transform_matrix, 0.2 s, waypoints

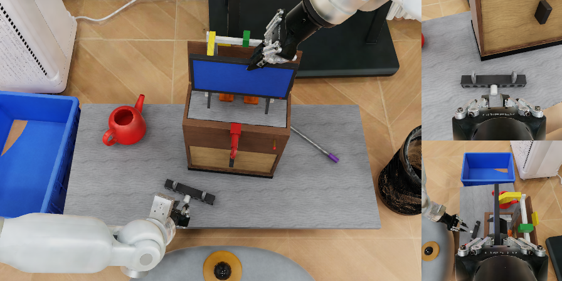R 510 -46 660, 6 50 -86, 99 -11 1, 10. L 371 104 220, 53 -20 -82, -34 -94 1, 21. Camera 84 27 1233, 43 0 -90, 0 -100 0
right matrix: 0.096 0.993 0.063 0.510 0.859 -0.115 0.499 -0.046 0.503 0.006 -0.865 0.660; gripper: 0.010
left matrix: 0.774 -0.344 0.531 0.371 -0.281 -0.939 -0.199 0.104 0.567 0.005 -0.823 0.220; gripper: 0.021

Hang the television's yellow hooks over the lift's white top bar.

right matrix: 0.097 0.993 0.061 0.516 0.864 -0.115 0.491 -0.049 0.495 0.005 -0.869 0.658; gripper: 0.000
left matrix: 0.774 -0.346 0.531 0.371 -0.282 -0.938 -0.200 0.103 0.567 0.005 -0.824 0.220; gripper: 0.022
